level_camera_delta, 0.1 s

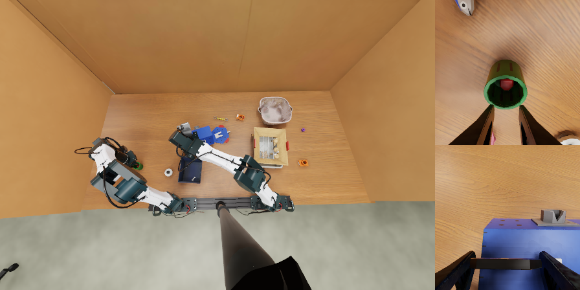R -164 768 335, -23 71 66, 95 -1 33, 61. L -470 828 187, 4 100 -4, 78 -1 62, 24. Camera 896, 0 94 35, 100 0 0

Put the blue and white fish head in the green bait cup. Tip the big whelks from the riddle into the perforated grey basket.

R500498500500500501501 L495491504502501503499
